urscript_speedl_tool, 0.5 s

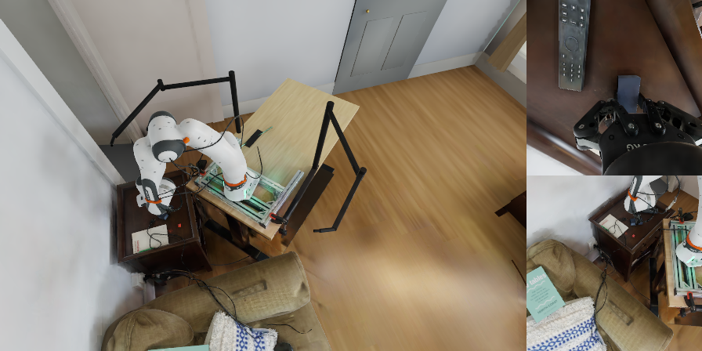R -571 1465 728, 3 100 -1, 93 -3 -38, 44. Camera 1640, 0 83 56, 100 0 0

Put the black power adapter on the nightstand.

speedl(in_tool([-0.001, 0.000, 0.004, 0.00, 0.00, 0.00]), a=5)
rq_move(245)
